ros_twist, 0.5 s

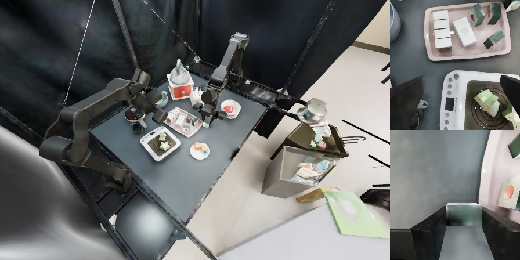R -66 -40 33, -7 37 -92, 98 19 0, 33. L 94 157 148, -3 -45 -89, -100 6 0, 86. Camera -358 434 676, 38 -48 -79, -78 -63 1

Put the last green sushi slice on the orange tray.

right_twist: {linear: {x: 0.022, y: 0.025, z: 0.065}, angular: {x: 0.06, y: 0.01, z: -0.01}}
right_gripper: {position: 0.026}
left_twist: {linear: {x: 0.000, y: 0.000, z: 0.000}, angular: {x: 0.00, y: 0.00, z: 0.00}}
left_gripper: {position: 0.086}
